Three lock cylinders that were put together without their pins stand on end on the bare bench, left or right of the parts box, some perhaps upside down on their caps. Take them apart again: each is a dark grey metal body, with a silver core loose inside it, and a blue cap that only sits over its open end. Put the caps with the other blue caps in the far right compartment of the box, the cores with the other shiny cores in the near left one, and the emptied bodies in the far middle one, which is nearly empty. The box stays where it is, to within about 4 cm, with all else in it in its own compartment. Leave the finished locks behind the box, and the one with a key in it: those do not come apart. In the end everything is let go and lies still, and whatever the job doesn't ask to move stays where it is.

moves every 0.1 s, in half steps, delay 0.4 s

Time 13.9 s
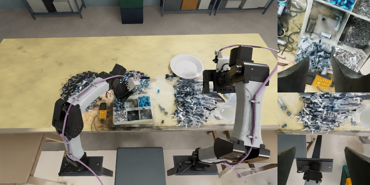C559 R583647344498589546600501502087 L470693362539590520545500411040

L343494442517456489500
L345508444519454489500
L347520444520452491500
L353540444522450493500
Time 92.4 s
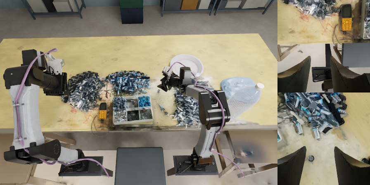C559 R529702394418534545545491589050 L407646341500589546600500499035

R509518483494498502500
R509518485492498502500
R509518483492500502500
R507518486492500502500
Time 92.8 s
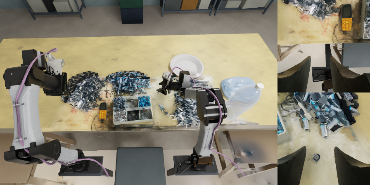C559 R527707392413531539538491592050 L407646341500589546600500499035

R503514490494500500500
R502506496
hold
hold
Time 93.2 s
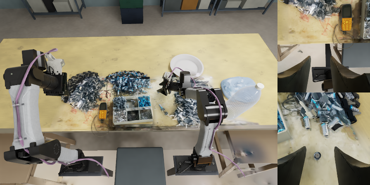C559 R528708391413531538537492592050 L407646341500589546600500499035

R500518500494500500500
R500534502490500501500
R500544504488500499500
R500540508490500499500
R499514516
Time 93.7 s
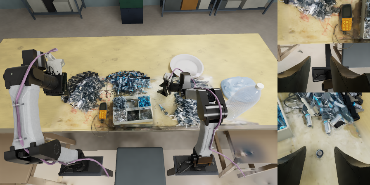C559 R528709390413532537537493593050 L407646341500589546600500499035

R499496520
R499488520506500500500
R499488520
R499488520506500500500
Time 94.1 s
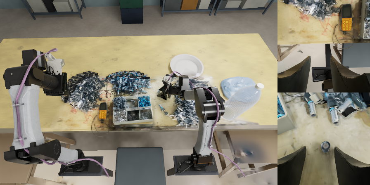C559 R529718387413535534537502593050 L407646341500589546600500499035

R499488518
R499488518
R499490514
R501492510
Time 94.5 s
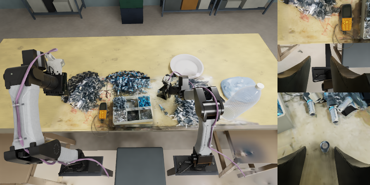C559 R529719388413535534537502593050 L407646341500589546600500499035

R500496506
hold
hold
hold
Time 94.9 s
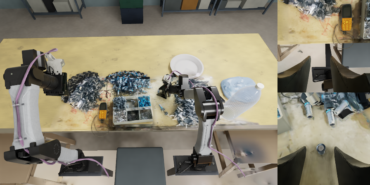C559 R528718390413535534537501593050 L407646341500589546600500499035

hold
R500502500500502500460
R500502500500502500460
R500502500500502500474
R500502500500502500493
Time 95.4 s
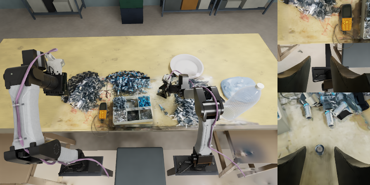C559 R528717390413534534537500593050 L407646341500589546600500499035

R500502498500500500494
R500502496498500500494
R500492496500500500490
R500482496502500500490
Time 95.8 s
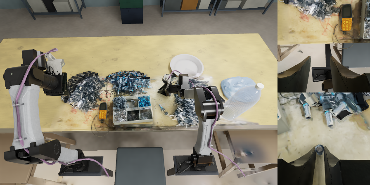C559 R529717390413534535537500593014 L407646341500589546600500499035

R500462496506500502490
R500442494512500501490
R500430494514500501490
R500420498516500501490
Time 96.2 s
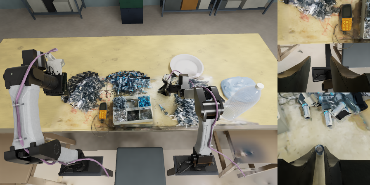C559 R529717391413534535537499593013 L407646341500589546600500499035

R498432500514500501490
R500454496510500501490
R500468494
R500470494
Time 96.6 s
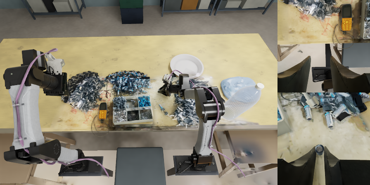C559 R529714390413534536537497593013 L407646341500589546600500499035

R500468496
R500468496
R498472498
R498480500
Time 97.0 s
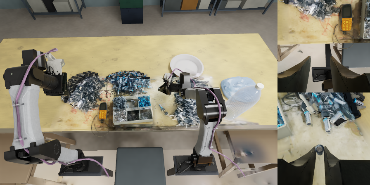C559 R529711390413532537537495593013 L407646341500589546600500499035

R500492498
hold
hold
hold
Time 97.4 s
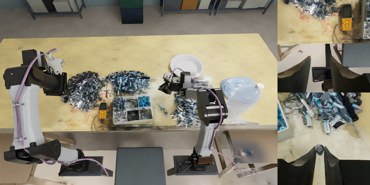C559 R529708390413531538537493592013 L407646341500589546600500499035

hold
R488484493500498496490
R479468485501496490490
R448448465510486469490
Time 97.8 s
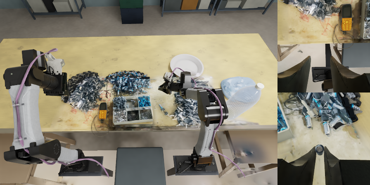C559 R529707390413531538537493592013 L407646341500589546600500499035

R415436450523476449490
R387432448540460432490
R386434458554450423490
R394454463560444419490
R402472467560440419490
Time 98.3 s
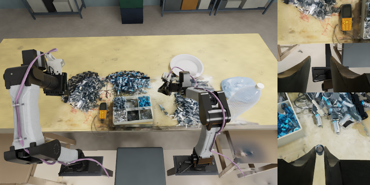C559 R525705382415541532534498594013 L407646341500589546600500499035

R410482469558436421490
R410492473556434425490
R413518475552430425490
R416534470546428423490
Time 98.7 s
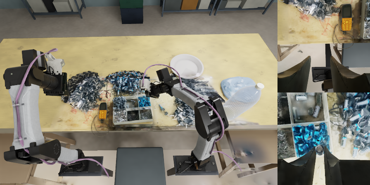C559 R504696367428568515499478597013 L407646341500589546600500499035

R418538472546426425490
R417534474546422429490
R417538474546420431490
R417544474544418432490
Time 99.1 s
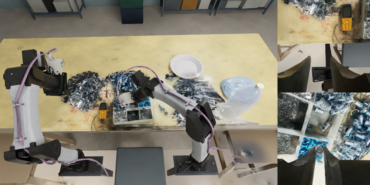C559 R488692356453588510453465581013 L407646341500589546600500499035

R421556474541422436490
R425566476537426442490
R450564493542448454490
R470556508546468466490
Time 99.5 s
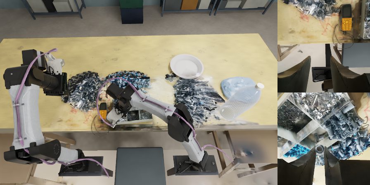C559 R474695346480597514415476547013 L407646341500589546600500499035

R493544520553484475490
R509542522555494475490
R517530519557498475490
R511508521561498481490
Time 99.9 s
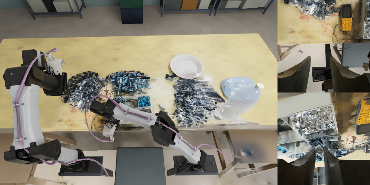C559 R462702340495596528401491514013 L407646341500589546600500499035

R511500519559500485490
R515496517557502485490
R513490515547502486490
R511488511539502486490
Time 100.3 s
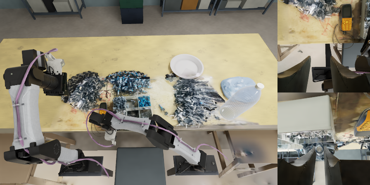C559 R461709343500586551400495508013 L407646341500589546600500499035

R508492508527500487490
R506498504517500487490
R504502500511498487490
R502504498509498489490
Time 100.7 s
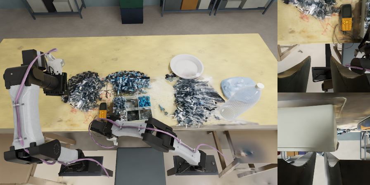C559 R462710345502572569400495508013 L407646341500589546600500499035

R500506496507498490490
R500510496505496490490
R502512498504498492490
R502516500502498494490
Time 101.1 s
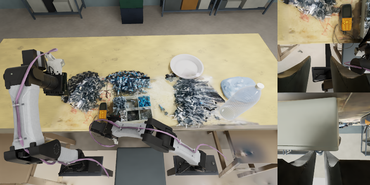C559 R463709346504567574400496509013 L407646341500589546600500499035

R502518500
R502518500
R502514500
R502506500
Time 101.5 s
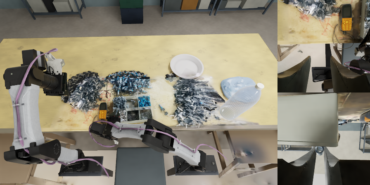C559 R462707345504564576400498507013 L407646341500589546600500499035

hold
hold
hold
hold
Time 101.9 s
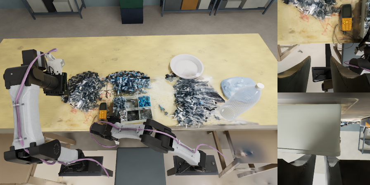C559 R463709345505564577400500507013 L407646341500589546600500499035

R502480502496502502490
R504460502494504504490
R515444513479522519490
R519424525468538540490
R526428541459560562490
R545446550454572569490
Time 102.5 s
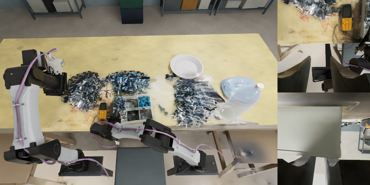C559 R464710345506565576400502507013 L407646341500589546600500499035

R551466549450580569490
R550486541447582565490
R544510536445586563490
R542534530443586557490
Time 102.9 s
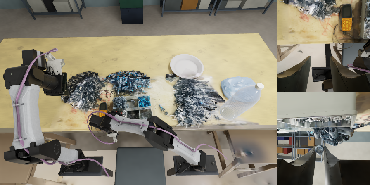C559 R469702348513577563403496524013 L407646341500589546600500499035

R535550522443588553490
R529554519445588551490
R517558511448582549490
R508560506452576545490
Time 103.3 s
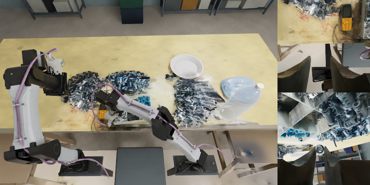C559 R479698358511592538425483564013 L407646341500589546600500499035

R498548492466552532490
R489534485477532521490
R487522483487516515490
R493520486488510509490
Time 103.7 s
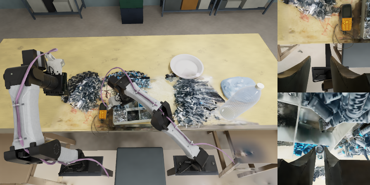C559 R487708365502599511462490592013 L407646341500589546600500499035

R493494488493508510490
R490470495497508512490
R492470496497508512490
R492466498499506512490
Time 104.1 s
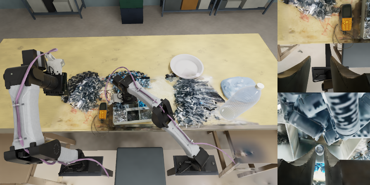C559 R488718364497600501477498597013 L407646341500589546600500499035

R492466498499506512490
R494466498499506510490
R494468500501506510490
R494468504503504510490
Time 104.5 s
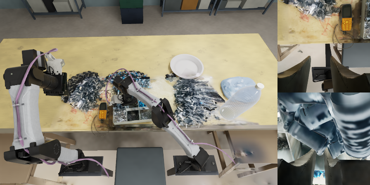C559 R488719363497600499478500598013 L407646341500589546600500499035

R498472504502502506490
R498486504
hold
R498504502
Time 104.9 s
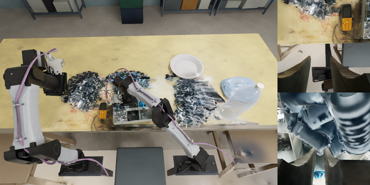C559 R487718362494600498480501598013 L407646341500589546600500499035

R498506502
R498506500
R502510500
R502512498
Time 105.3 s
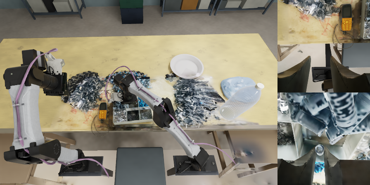C559 R487715363492600499481499598013 L407646341500589546600500499035

R502512498
R502510498
R502510498
R502512498
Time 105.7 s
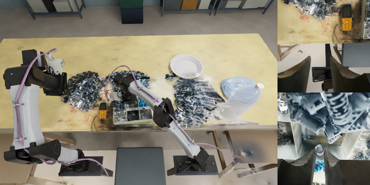C559 R486714363491600500481498598013 L407646341500589546600500499035

R502512498
R502512498498500498514
R502510498498500498512
R502506498500500498509
R502506498
